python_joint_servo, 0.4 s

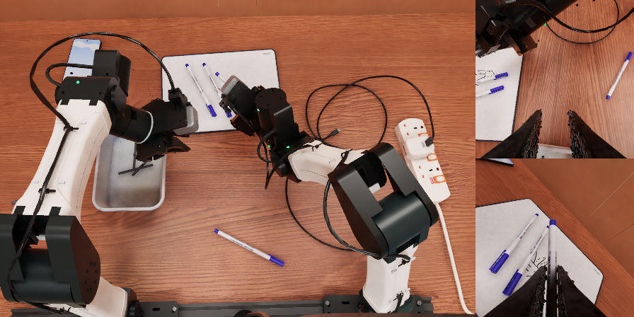R joints 30 116 57 35 0 -31, 470 14 101, 81 45 -39, 59 -65 48, 8. L joints -4 98 80 -67 40 81, 320 121 180, 3 -64 -76, -100 -7 1, 24. Camera 7 24 905, 35 -1 -93, -3 -100 0
right.servo_j([0.530, 2.028, 1.001, 0.616, -0.004, -0.546])
right.gripper.move(0.008)
left.servo_j([-0.065, 1.706, 1.402, -1.172, 0.690, 1.408])
left.gripper.move(0.024)

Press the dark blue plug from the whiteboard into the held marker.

right.servo_j([0.525, 2.170, 1.324, 0.315, 0.056, -0.173])
right.gripper.move(0.002)
